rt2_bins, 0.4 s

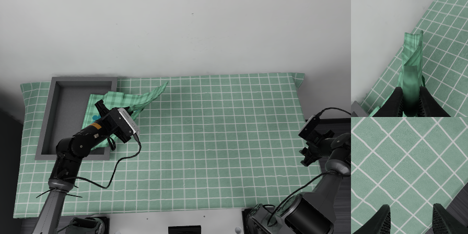R 229 -475 170, 25 -2 -97, 68 -70 19, 35. L 339 139 309, 67 -49 -56, -74 -55 -39, 11. Camera 13 3 1046, 38 -2 -93, -5 -100 0

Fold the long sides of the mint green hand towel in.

0 128 128 128 128 128 128 167 120 96 111 140 143 113 255
